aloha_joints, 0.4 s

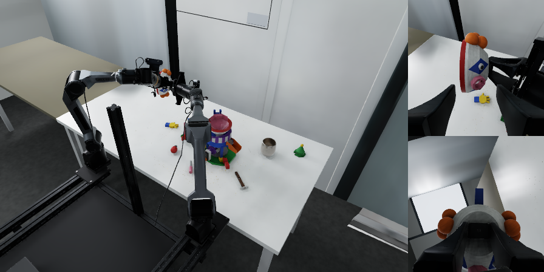R joints 39 140 -130 81 34 23, 450 220 266, 29 94 -18, -34 -7 -94, 30. L joints -40 81 -73 55 68 -77, 361 219 319, 72 39 -57, 43 -90 -6, 57. Camera -458 -636 948, 63 45 -63, 59 -81 1
[-0.692, 1.418, -1.266, 0.968, 1.178, -1.343, 0.58, 0.688, 2.449, -2.263, 1.414, 0.598, 0.399, 0.30]

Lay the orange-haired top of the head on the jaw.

[-0.768, 1.360, -1.350, 1.068, 1.151, -1.360, 0.57, 0.685, 2.450, -2.284, 1.391, 0.607, 0.428, 0.17]
